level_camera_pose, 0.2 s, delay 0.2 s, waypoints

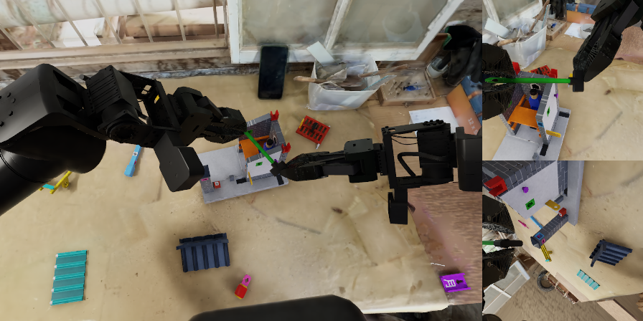R 90 506 205, -89 45 6, -38 -65 -66, 21. L -1 470 275, 64 72 26, -64 69 -33, 7. Camera 718, 0 91 40, 100 0 0
R523627301411545506462435434021 L500617319564572526436569467007

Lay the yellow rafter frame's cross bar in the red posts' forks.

R519629301411545506462434434017 L500617319564572526436569467000
